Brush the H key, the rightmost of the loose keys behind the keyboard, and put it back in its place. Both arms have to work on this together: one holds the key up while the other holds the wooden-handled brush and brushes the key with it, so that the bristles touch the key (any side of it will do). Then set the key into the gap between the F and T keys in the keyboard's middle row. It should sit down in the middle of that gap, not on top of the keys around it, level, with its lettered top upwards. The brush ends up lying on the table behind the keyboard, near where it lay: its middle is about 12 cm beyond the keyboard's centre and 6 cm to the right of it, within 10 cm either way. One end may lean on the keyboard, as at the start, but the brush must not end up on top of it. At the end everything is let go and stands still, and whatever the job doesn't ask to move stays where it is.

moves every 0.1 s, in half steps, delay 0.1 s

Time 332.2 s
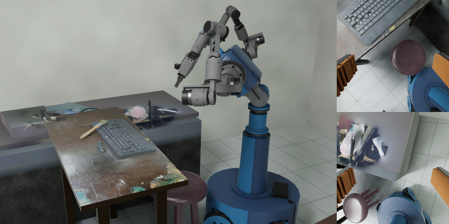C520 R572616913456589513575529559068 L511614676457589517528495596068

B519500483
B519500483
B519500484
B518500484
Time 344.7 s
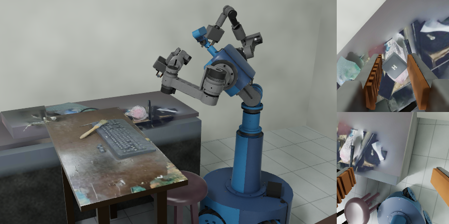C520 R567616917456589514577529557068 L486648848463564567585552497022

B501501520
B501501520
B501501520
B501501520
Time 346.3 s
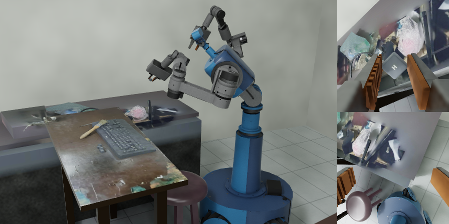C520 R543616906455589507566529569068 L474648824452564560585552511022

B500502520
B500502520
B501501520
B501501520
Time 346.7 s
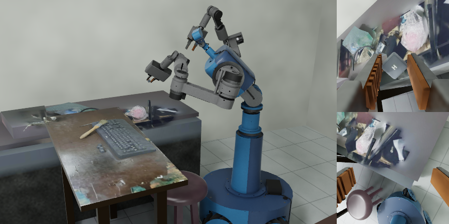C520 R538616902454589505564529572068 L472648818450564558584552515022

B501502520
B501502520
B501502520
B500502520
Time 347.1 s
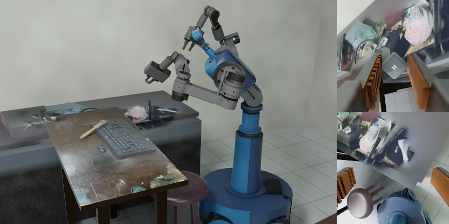C520 R532616898454589503561529574068 L469648811447564556583552518022

B500502520
B500502520
B501502520
B501501520
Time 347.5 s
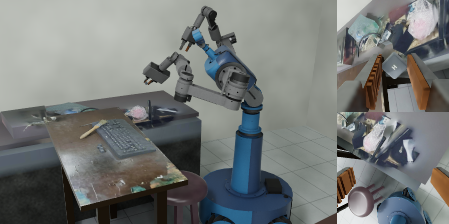C520 R527616894454589501557529577068 L468648804445564554582552522022

B501501520
B501502520
B501502520
B501502520
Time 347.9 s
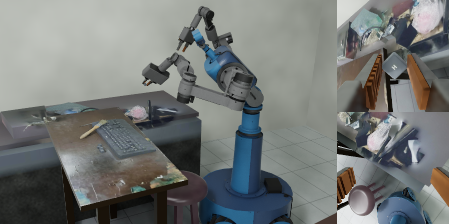C520 R521616890454589499554529579068 L466648798443564551582552525022

B501502520
B500502520
B500502519
B500502520
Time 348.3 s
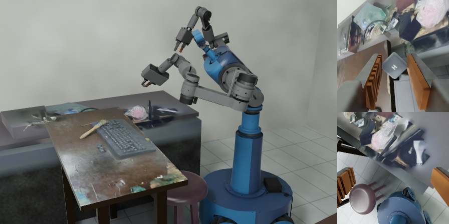C520 R516616885454589498551529581068 L465648791441564549580552529022

B501501520
B501501520
B501502520
B501502520
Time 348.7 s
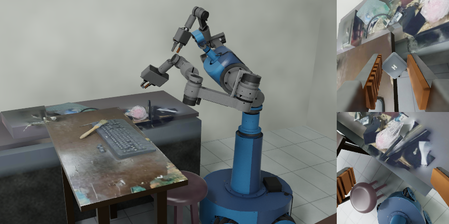C520 R512616881454589496548529583068 L464648785439564546579552532022

B501502520
B501502520
B501502520
B501501520
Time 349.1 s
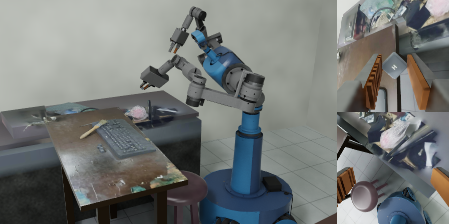C520 R507616876454589494544529585068 L463648778437564544578552535022

B501501520
B501502520
B501502520
B501502520
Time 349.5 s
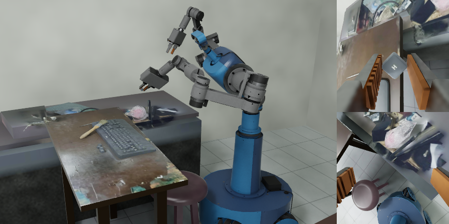C520 R502616871455589492541529587068 L463648771435564541576552538022

B500502520
B500502520
B501502520
B501501520
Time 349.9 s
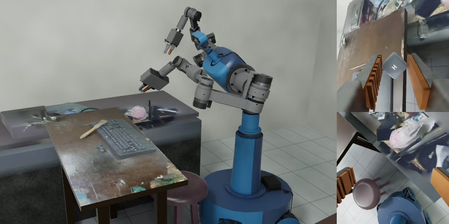C520 R498616865455589490537529588068 L463648764434564539575552541022

B501501520
B501501520
B501502520
B501502520
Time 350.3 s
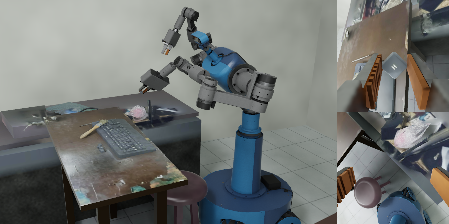C520 R494616860456589488533529590068 L463648757432564536573552544022

B501502520
B501502520
B501502520
B501502520
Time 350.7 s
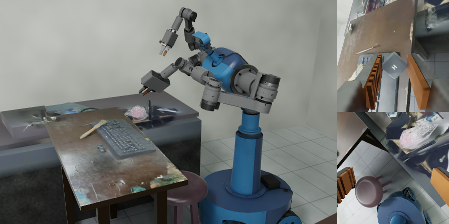C520 R490616854456589486530529591068 L464648751431564533571552547022

B501501520
B501501520
B501501520
B501502520
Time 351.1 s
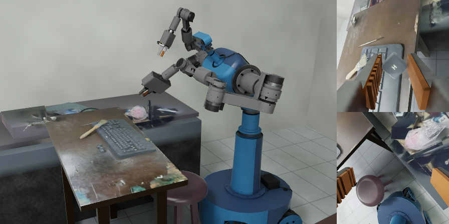C520 R487616849457589485526529592068 L464648744430564530569552550022

B501502520
B501502520
B501502520
B501501520
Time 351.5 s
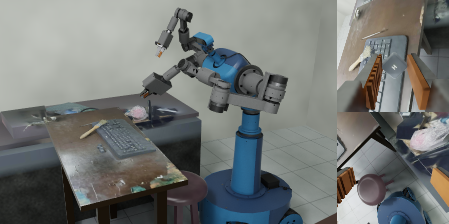C520 R484616843457589483522529593068 L466648737428564527567552553022

B501501519
B501501519
B501502520
B501502520
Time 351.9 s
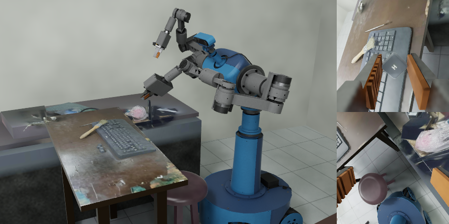C520 R481616837458589481518529594068 L467648731427564524565552556022

B501502520
B501502520
B501501520
B501501520
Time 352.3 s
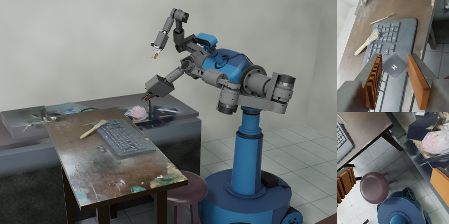C520 R478616831459589479514529595068 L469648724426564521562552558022

B501501520
B501502520
B502502520
B502502520
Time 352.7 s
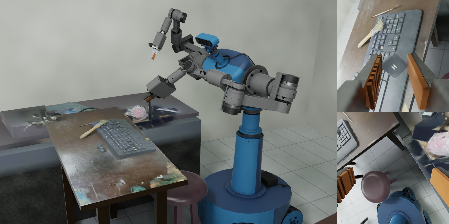C520 R475616824460589478510529595068 L470648717426564518560552561022

B501502520
B501501520
B501501520
B501501520
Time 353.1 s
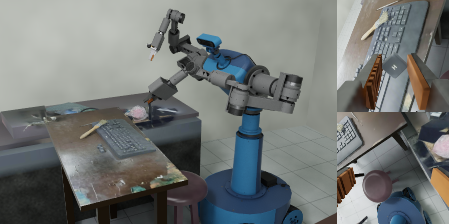C520 R473616818461589476506529596068 L472648711425564515557552563022

B501502520
B501502520
B501502520
B501501520
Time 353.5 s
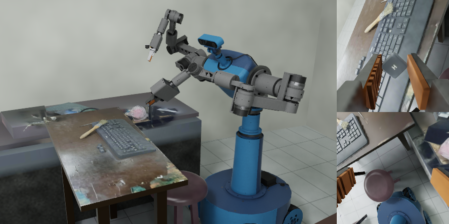C520 R471616812462589474502529596068 L475648704424564512555552566022

B501501520
B501501520
B502501520
B502502520
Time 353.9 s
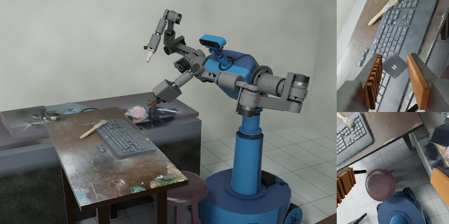C520 R469616805463589473499529596068 L477648698424564509552552568022

B501502520
B501502520
B501501520
B501501520
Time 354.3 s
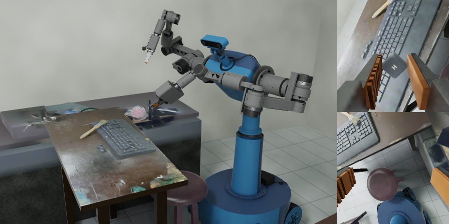C520 R468616798464589471495529596068 L480648692424564506549552570022

B501501520
B501502520
B501502520
B501502520
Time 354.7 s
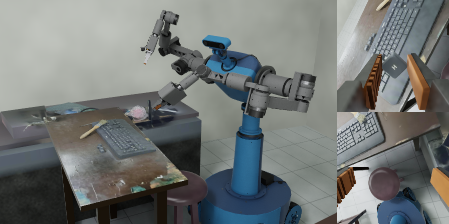C520 R466616792465589470491529595068 L483648686423564503546552572022

B501501520
B501501520
B501501520
B501501519
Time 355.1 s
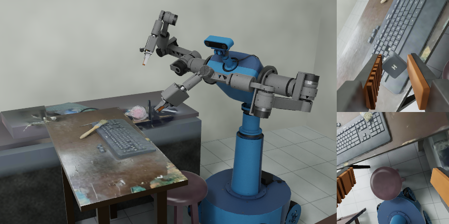C520 R466616785466589469487529595068 L487648680423564499543552574022

B501501520
B501502520
B502502520
B502502520
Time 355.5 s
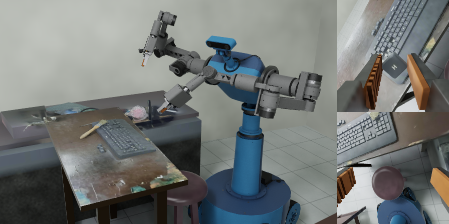C520 R465616779468589467483529594068 L490648674423564496540552575022

B501501520
B501501520
B501501520
B501501520
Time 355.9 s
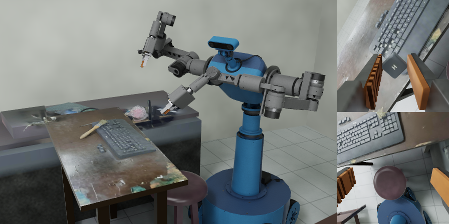C520 R464616772469589466479529593068 L494648669424564493537552577022

B501501520
B501501520
B501501520
B501502520
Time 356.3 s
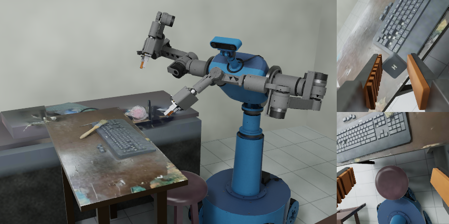C520 R464616765471589465475529593068 L498648663424564490534552578022

B501502520
B501502520
B501501520
B501501520
